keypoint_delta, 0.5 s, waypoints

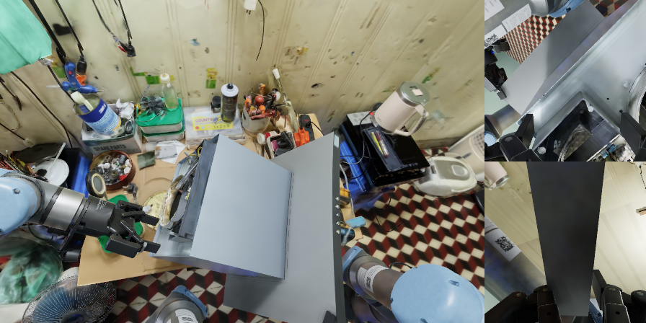R 258 603 -44, 38 -30 87, -82 -55 16, 39. L -139 601 125, 83 54 -13, -26 59 77, 87. Camera 979, 8 87 48, 100 -9 0

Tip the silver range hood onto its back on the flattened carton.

R500500500468479506532521493 L508514487502498502503497503
